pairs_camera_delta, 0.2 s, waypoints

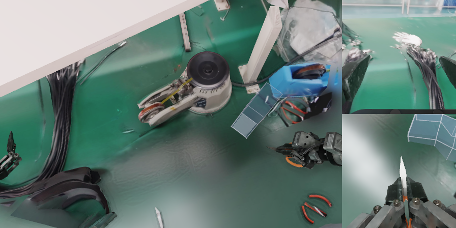R 303 100 1137, -54 5 84, 26 -94 22, 8. L -429 51 978, -11 -81 58, 99 -12 2, 88. Camera 1174, 0 -34 -94

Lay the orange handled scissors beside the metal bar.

R: position x=-21 y=-22 z=-9 rotation rx=+2.4 ry=-0.5 rz=+0.8 grip=-8
